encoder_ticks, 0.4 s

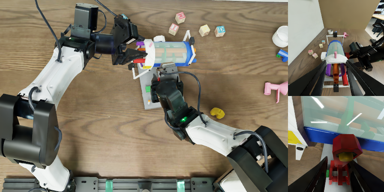R joints 38 93 34 26 24 14, 365 -53 100, 85 15 -50, 18 -98 1, 43. L joints -11 107 78 -16 63 43, 408 16 216, 14 -93 -33, -99 -15 -1, 48. Camera 40 33 856, 32 -3 -95, 0 -100 4
2477,3111,2440,2349,2317,2210,43,1919,3262,2930,1866,2765,2535,48

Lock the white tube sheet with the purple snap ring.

2481,3115,2442,2350,2334,2216,44,1919,3262,2930,1866,2765,2535,49
